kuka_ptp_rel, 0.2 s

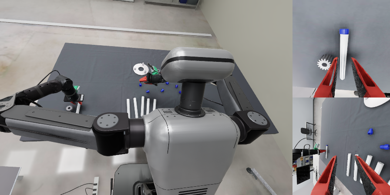R joints 25 157 -58 -49 -55 112, 406 82 181, 33 68 -66, 9 -71 -69, 43. L joints -15 103 -75 15 65 -32, 322 519 42, 1 1 -100, 0 -100 -1, 30. Camera -110 193 850, 50 -15 -85, -8 -99 13

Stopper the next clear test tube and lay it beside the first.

R: GRIP(43.4)
L: PTP_REL {A1 -1.72, A2 -0.80, A3 1.05, A4 -0.87, A5 1.54, A6 0.12}
L: GRIP(31.2)
